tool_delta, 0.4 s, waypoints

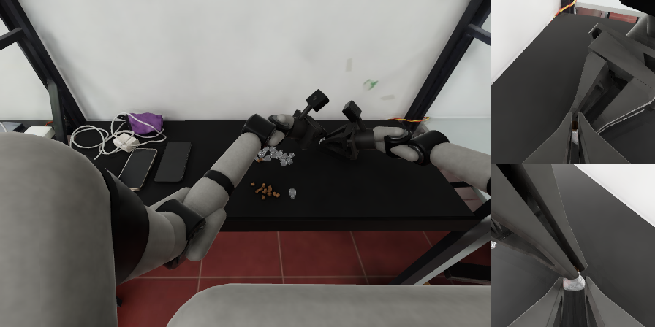R 235 469 548, -78 45 43, 48 0 88, 18. L 222 440 550, 86 41 30, 33 -1 -94, 5. Base. Camera 499, 0 72 70, 100 0 0

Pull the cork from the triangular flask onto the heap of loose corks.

R500500500500500500494 L506500496500500500496 B500500500
